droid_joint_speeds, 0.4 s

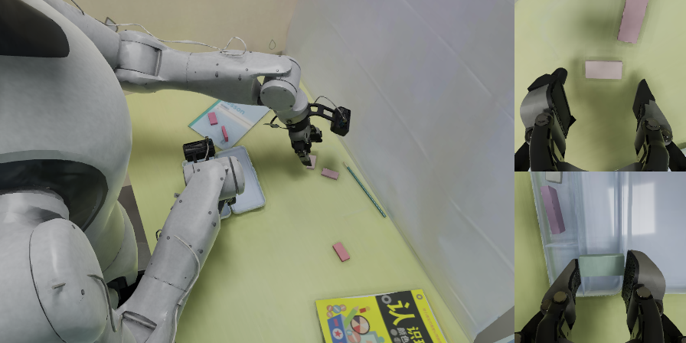R joints -80 -84 45 -104 -80 -36 78, 255 70 40, 9 42 -90, 99 -12 4, 42. L joints 46 -79 -49 -68 61 -4 -68, 521 100 47, 31 -16 -94, -55 -83 -4, 60. Camera 149 -425 859, 23 53 -82, 92 -39 0

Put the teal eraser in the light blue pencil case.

[0.07, 0.06, -0.09, 0.06, 0.02, 0.09, -0.08, 0.76, -0.08, -0.08, 0.01, 0.15, 0.00, -0.03, 0.01, 0.50]
